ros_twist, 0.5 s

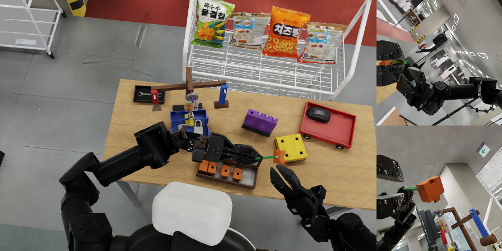R 308 -253 295, 61 69 39, -13 57 -81, 22. L 332 -190 328, -13 -99 -6, -79 13 -60, 6. Camera -8 16 1328, 39 2 -92, 9 -100 2

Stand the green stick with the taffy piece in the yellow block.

right_twist: {linear: {x: 0.012, y: 0.010, z: 0.004}, angular: {x: 0.00, y: -0.03, z: -0.01}}
right_gripper: {position: 0.022}
left_twist: {linear: {x: -0.001, y: 0.000, z: 0.000}, angular: {x: 0.00, y: 0.01, z: 0.01}}
left_gripper: {position: 0.000}
